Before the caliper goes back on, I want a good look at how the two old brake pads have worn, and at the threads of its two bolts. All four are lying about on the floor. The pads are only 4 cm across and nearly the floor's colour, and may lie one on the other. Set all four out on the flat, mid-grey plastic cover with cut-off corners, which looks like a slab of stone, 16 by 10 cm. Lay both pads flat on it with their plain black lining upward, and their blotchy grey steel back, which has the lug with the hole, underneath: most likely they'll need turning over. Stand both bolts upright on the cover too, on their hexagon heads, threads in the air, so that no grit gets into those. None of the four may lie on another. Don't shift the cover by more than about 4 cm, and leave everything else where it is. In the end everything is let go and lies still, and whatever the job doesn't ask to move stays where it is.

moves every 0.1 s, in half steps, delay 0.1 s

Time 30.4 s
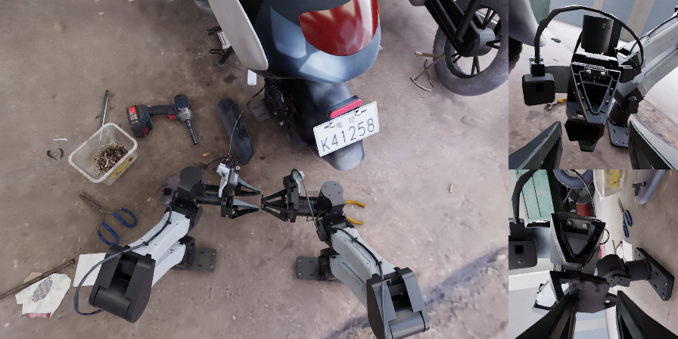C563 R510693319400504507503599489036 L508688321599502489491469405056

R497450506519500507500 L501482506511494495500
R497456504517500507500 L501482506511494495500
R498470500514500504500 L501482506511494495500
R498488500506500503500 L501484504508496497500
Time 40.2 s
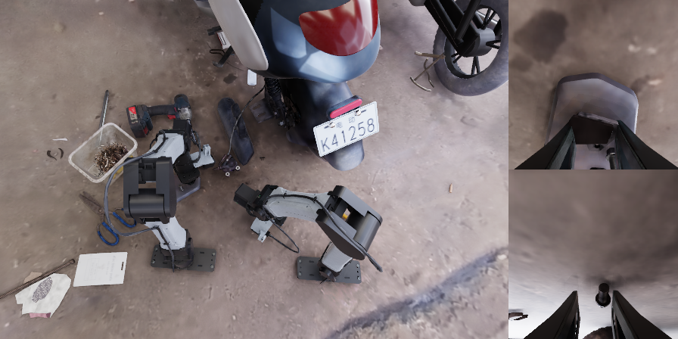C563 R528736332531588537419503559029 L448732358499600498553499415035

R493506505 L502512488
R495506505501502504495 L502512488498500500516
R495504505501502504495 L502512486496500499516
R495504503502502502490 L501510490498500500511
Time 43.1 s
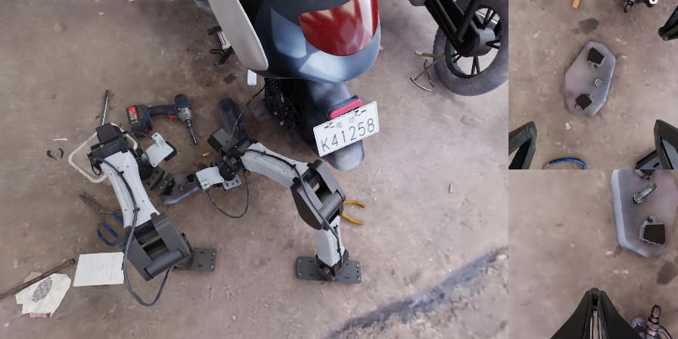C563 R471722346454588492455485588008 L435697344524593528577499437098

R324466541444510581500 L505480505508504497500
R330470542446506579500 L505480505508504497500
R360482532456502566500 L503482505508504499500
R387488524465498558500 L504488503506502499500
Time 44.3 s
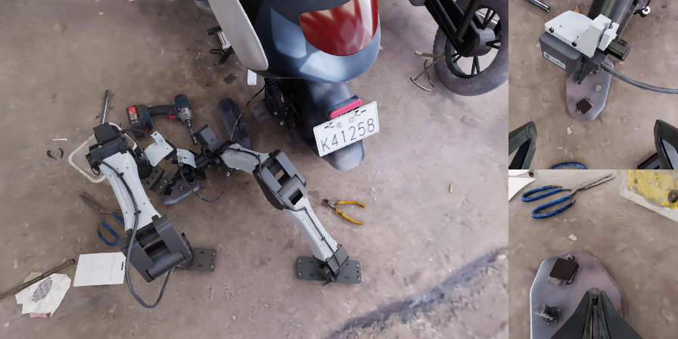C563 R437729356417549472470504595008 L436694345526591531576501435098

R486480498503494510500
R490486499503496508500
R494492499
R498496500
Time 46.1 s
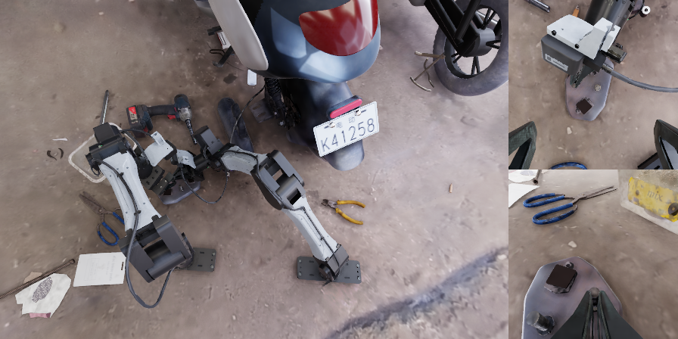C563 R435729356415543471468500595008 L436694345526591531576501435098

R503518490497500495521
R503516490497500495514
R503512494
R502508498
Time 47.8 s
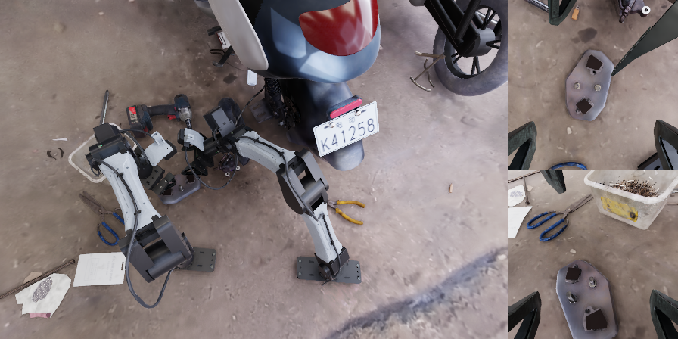C563 R448707361417553484489512599095 L436694345526591531576501435098

R516474502501508496500
R512468504
R509464505506504501500
R509458507506504503500
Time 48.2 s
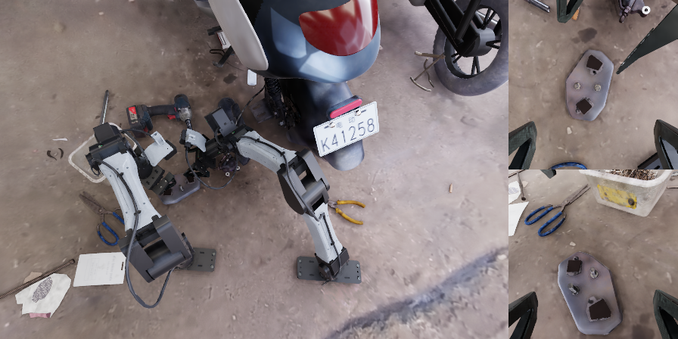C563 R450709360419556484492516598098 L436694345526591531576501435098

R505458505507502505500
R503462505507500505500
R501474504505500505500
R501492506
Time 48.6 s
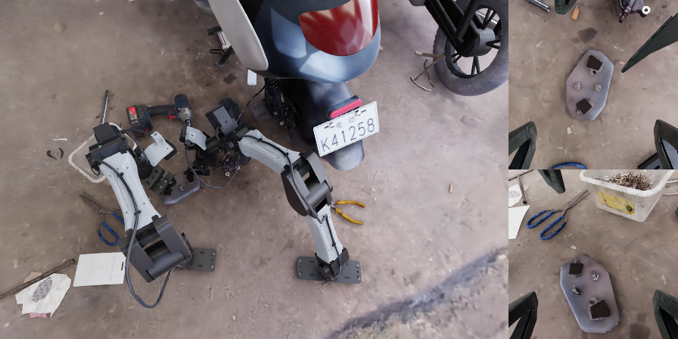C563 R450704360418555486493514599098 L436694345526591531576501435098

R501502506
R499504504
R498504502
R496502499
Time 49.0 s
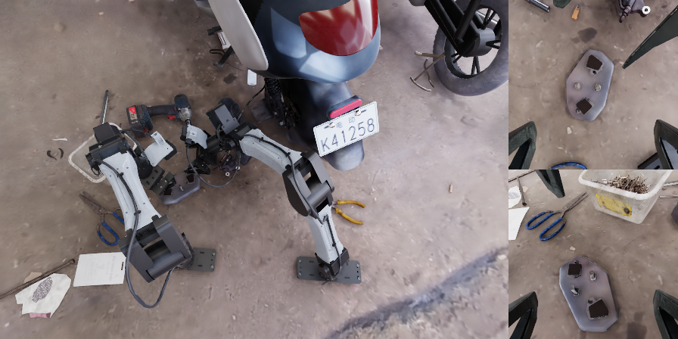C563 R451703361417555487493513599098 L436694345526591531576501435098

R496502499
R496502499
R496502499
R498504500
R498504500
R498506500
R498506500
R498506500
R498506500
R498506500
R500506500
R500506500
R500506500
R500506500
R500504500
hold
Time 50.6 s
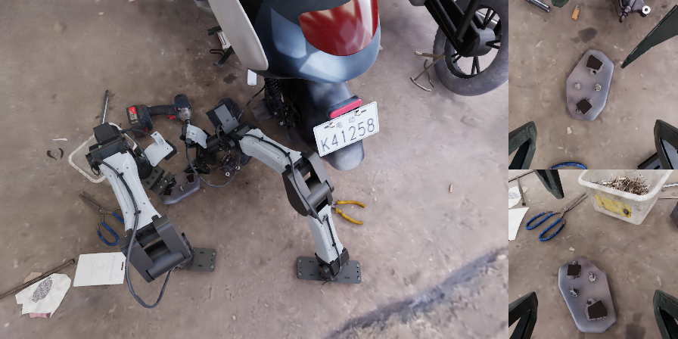C563 R450703361417555487493513599098 L436694345526591531576501435098

hold
hold
hold
hold
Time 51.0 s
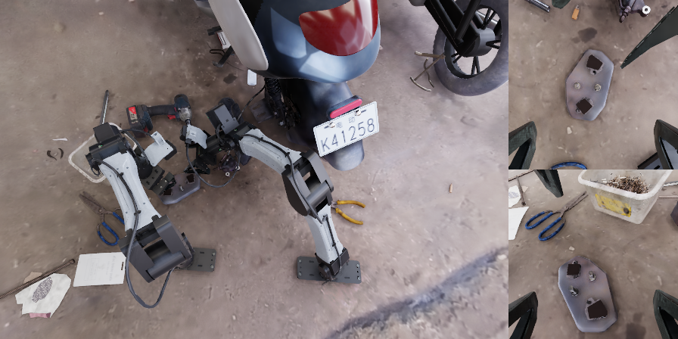C563 R450703361417555487493513599098 L436694345526591531576501435098

done
